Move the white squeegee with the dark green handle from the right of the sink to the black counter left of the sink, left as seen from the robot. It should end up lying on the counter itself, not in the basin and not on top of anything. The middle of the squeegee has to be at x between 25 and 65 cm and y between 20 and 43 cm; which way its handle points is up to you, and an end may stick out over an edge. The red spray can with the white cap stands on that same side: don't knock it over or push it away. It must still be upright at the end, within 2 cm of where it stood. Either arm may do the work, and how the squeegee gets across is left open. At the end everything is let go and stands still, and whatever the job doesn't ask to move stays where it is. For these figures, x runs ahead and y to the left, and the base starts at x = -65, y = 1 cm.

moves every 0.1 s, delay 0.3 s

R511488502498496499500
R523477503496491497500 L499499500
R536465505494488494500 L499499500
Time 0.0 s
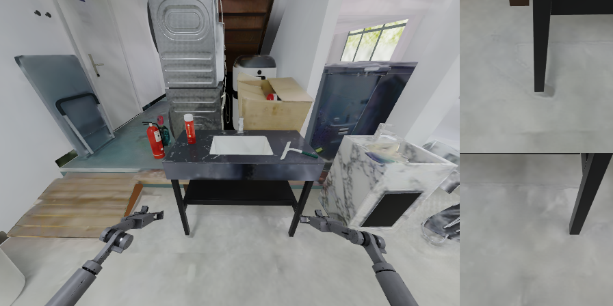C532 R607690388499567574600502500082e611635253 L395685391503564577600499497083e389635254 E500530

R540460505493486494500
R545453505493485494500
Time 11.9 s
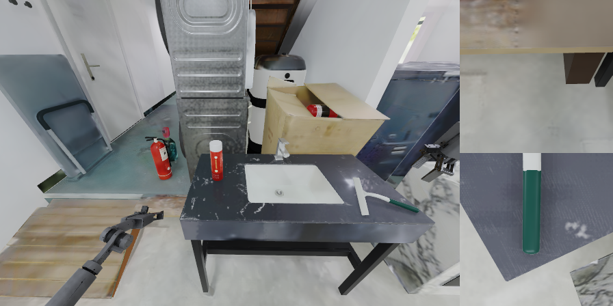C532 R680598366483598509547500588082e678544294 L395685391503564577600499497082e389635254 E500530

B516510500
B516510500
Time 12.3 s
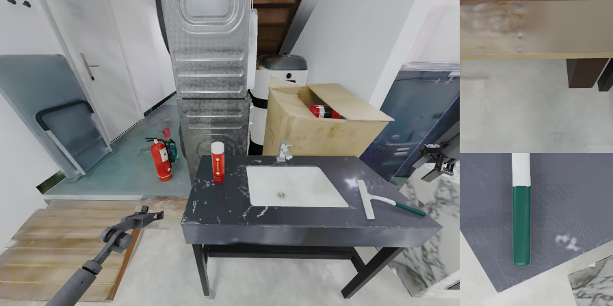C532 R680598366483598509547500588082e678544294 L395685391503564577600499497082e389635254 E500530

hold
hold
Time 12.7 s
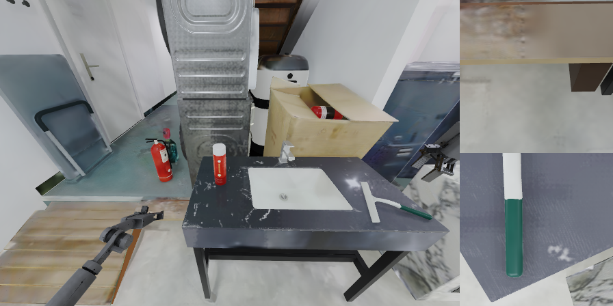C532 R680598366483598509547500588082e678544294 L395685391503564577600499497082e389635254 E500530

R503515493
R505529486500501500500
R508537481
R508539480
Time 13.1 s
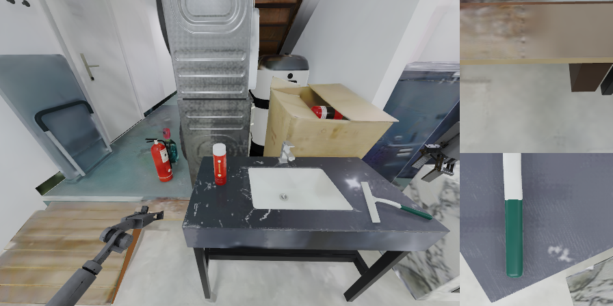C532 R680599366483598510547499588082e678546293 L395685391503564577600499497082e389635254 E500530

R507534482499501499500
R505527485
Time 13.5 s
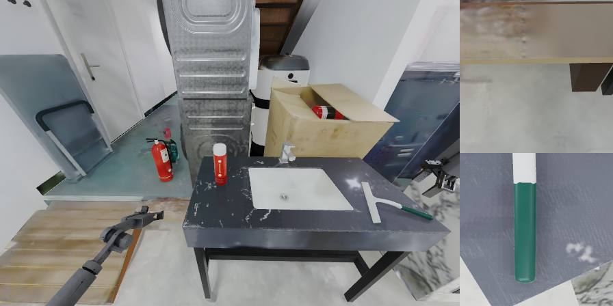C532 R683613359484598510548499588082e681556286 L395685391503564577600499497082e389635254 E500530

hold
hold
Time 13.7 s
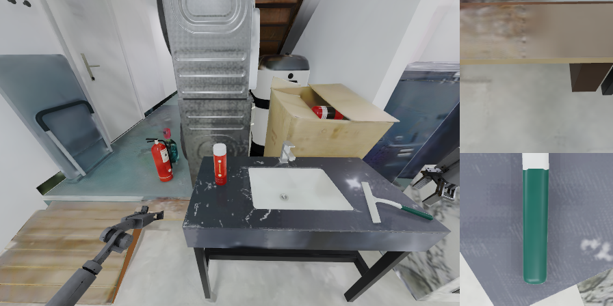C532 R684618356484598509548500588082e682560283 L395685391503564577600499497082e389635254 E500530

R500514501500500501490
R500527501500501501490
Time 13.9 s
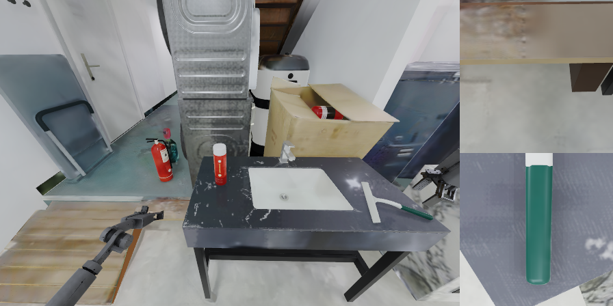C532 R684619356484598509548500588082e682561283 L395685391503564577600499497082e389635254 E500530

R498531501500501501484
R496530501499500500493
R496525502499500500489
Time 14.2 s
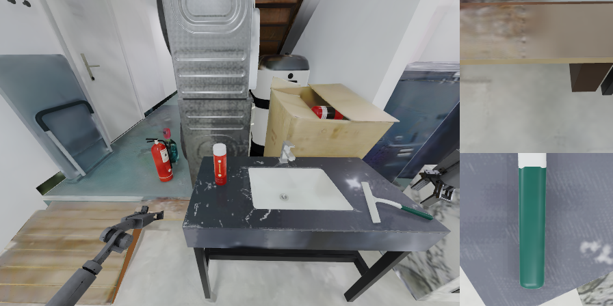C532 R684622357484598510548499588076e682562282 L395685391503564577600499497082e389635254 E500530

R496520502500500501492
R497515501500500500486
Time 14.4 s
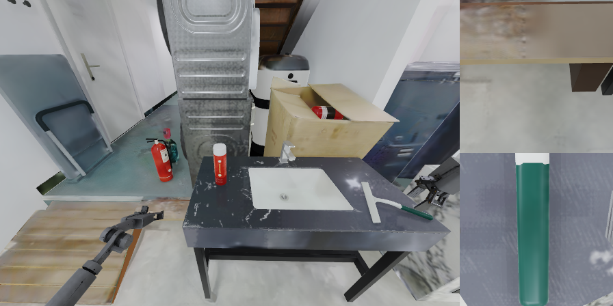C532 R684629357484598509549500587066e681565282 L395685391503564577600499497082e389635254 E500530

R498512501500500500493
R498506501500500500460
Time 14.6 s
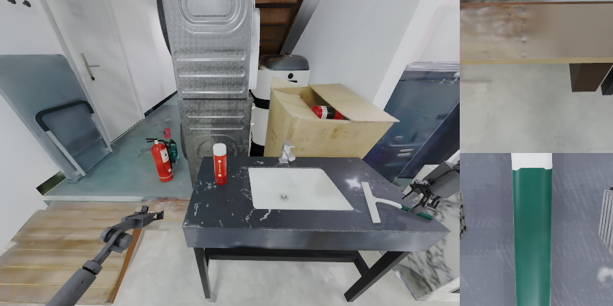C532 R683633358484598509549500587059e680568282 L395685391503564577600499497082e389635254 E500530

R499501500500500500460
R500500500500500500463
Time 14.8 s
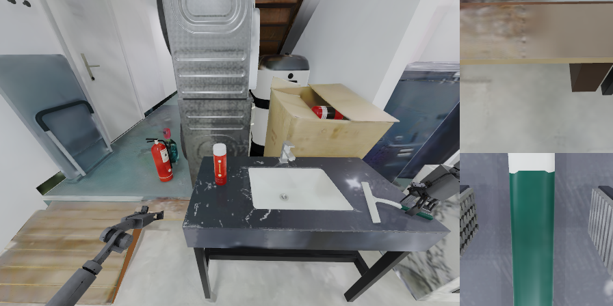C532 R683636358484598509549500587050e680569282 L395685391503564577600499497082e389635254 E500530

R500500500500500500481
R500500500500500500481
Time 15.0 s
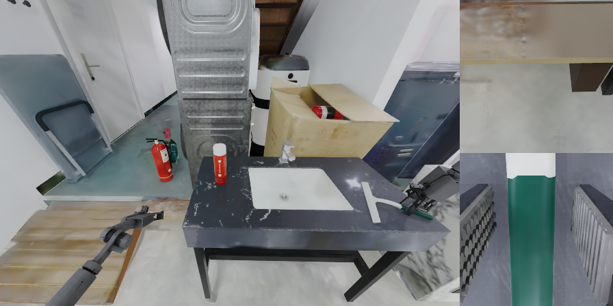C532 R682637358484598509549500587028e680570282 L395685391503564577600499497082e389635254 E500530

R500500500500500500481
hold
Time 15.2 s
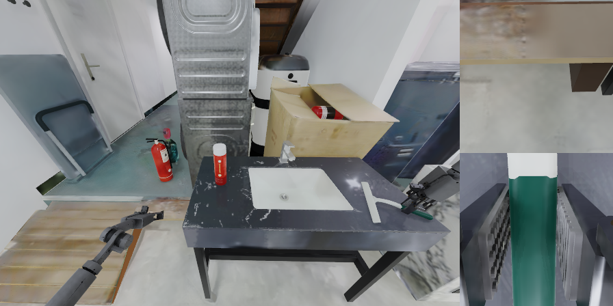C532 R682637358484598509549500587020e680570282 L395685391503564577600499497082e389635254 E500530

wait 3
R499490500
R498480500
R493472499
R487466499
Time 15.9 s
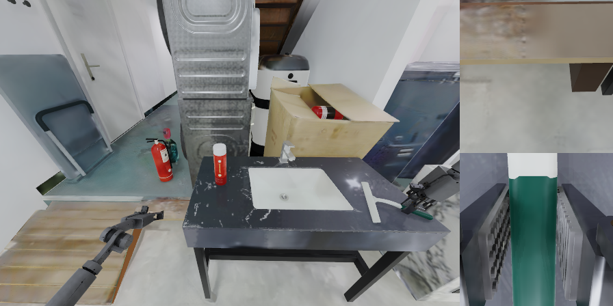C532 R682637358484598508549501587020e680570282 L395685391503564577600499497082e389635254 E500530

R482469498
R479474498
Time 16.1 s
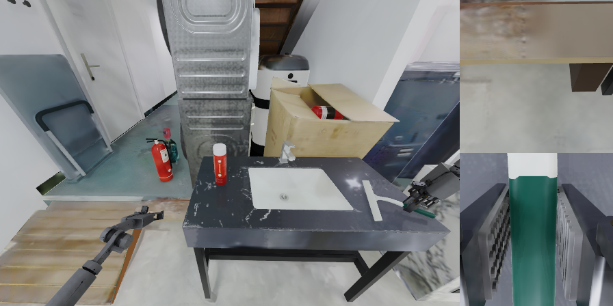C532 R681632358483598508549501587020e680568282 L395685391503564577600499497082e389635254 E500530

R487486498
R497496500
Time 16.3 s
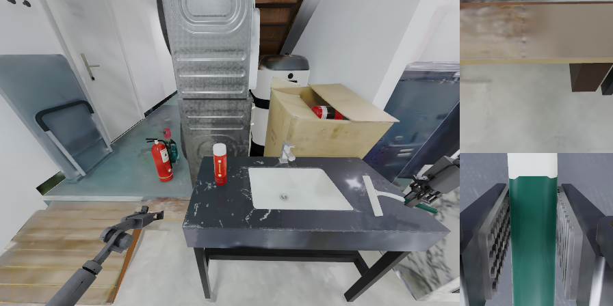C532 R679627357483598509549501587020e681566282 L395685391503564577600499497082e389635254 E500530

hold
hold
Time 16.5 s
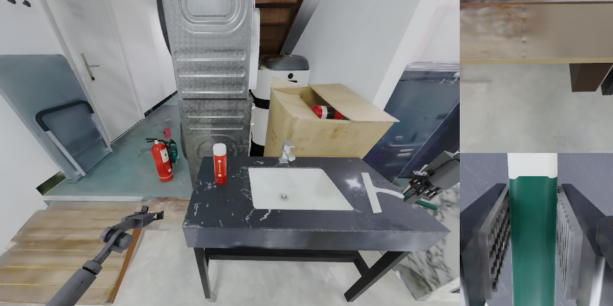C532 R674621357484598509549500587020e681565283 L395685391503564577600499497082e389635254 E500530

hold
R486498503500499500490
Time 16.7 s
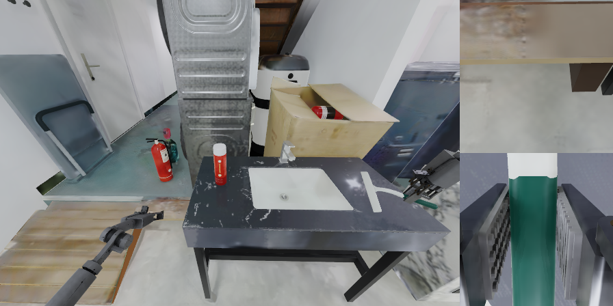C532 R673620357484598509548500587020e681565283 L395685391503564577600499497082e389635254 E500530

R471496506500497500490
R460494509501494500490
R455494510501494500490
R447494510500493500490
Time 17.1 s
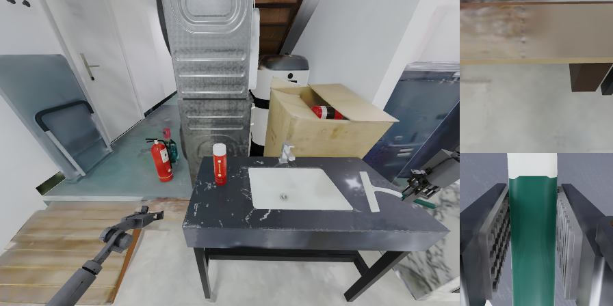C532 R672620357484598508549500587020e681565283 L395685391503564577600499497082e389635254 E500530

R442493510500492500490
R437492510501492501490
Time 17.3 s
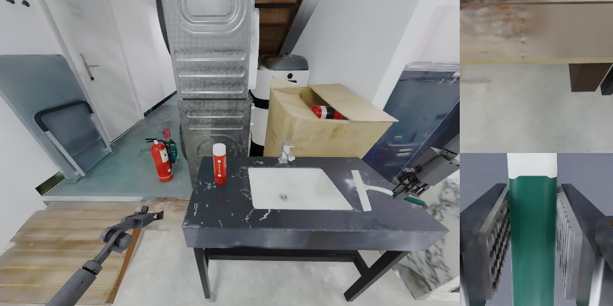C532 R661618359484598508545500589020e679565286 L395685391503564577600499497082e389635254 E500530

R435492508501492501490
R434493506501491500490
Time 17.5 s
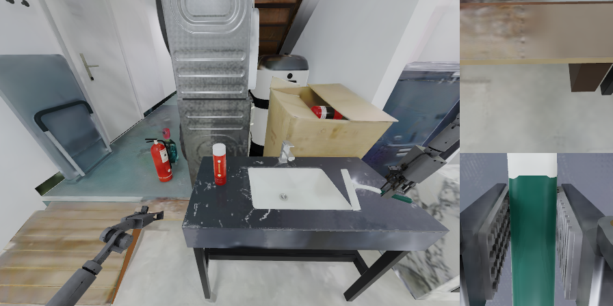C532 R650617361484598507540500592020e677565291 L395685391503564577600499497082e389635254 E500530

R433493505501491500490
R433494502501491500490
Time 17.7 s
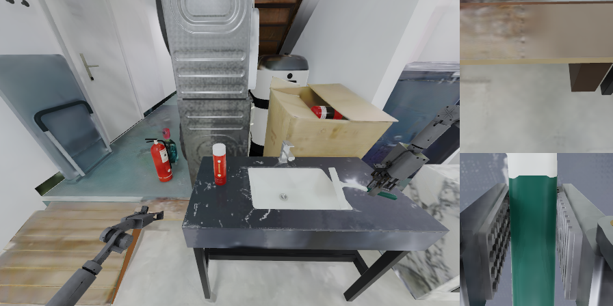C532 R640616362483598507537500593020e675565295 L395685391503564577600499497082e389635254 E500530

R433495500501491500490
R433496496500491501490
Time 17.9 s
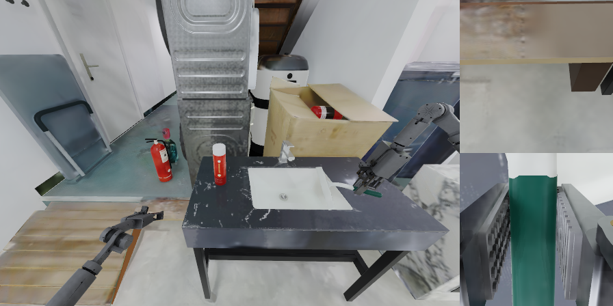C532 R623615363482598505530500596020e669567303 L395685391503564577600499497082e389635254 E500530

R432496494500491501490
R433497491501492501490
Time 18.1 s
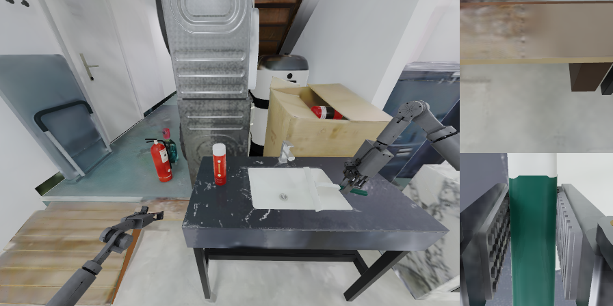C532 R613614363482598505525500597020e664568308 L395685391503564577600499497082e389635254 E500530

R433497489501491501490
R434499489500491500490
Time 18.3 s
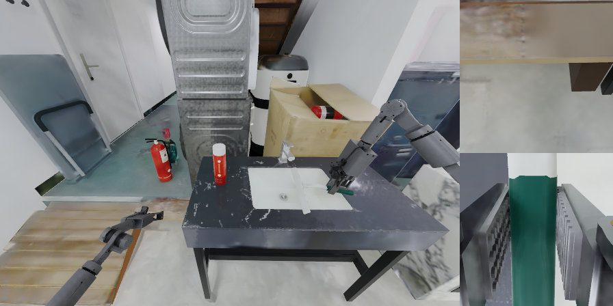C532 R595614362482598503518500598020e654570317 L395685391503564577600499497082e389635254 E500530

R433499489500491500490
R433500491500491501490
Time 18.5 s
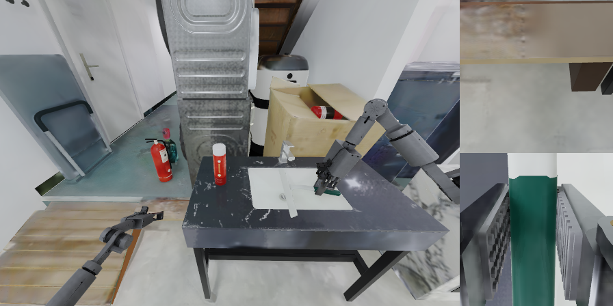C532 R582613360481598502512500599020e645572323 L395685391503564577600499497082e389635254 E500530

R433500494500492501490
R433501497500492500490
